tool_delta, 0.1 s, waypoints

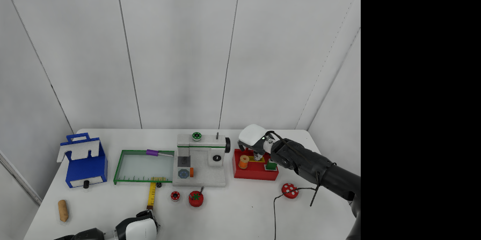R 269 706 570, -3 100 -4, -64 1 77, 49, tips -62 117 175, -55 189 167, -41 122 106, -58 127 97, -85 124 93. L -123 808 347, 3 65 76, 100 0 -4, 21, tips -6 132 184, -6 173 179, 5 124 115, 24 130 113, 45 130 116. Camera 828, -1 67 74, 100 1 0

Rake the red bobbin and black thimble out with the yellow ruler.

R500500500500500500506t500502500i500498500l500500500 L478500480502501499479t500500500i500499500
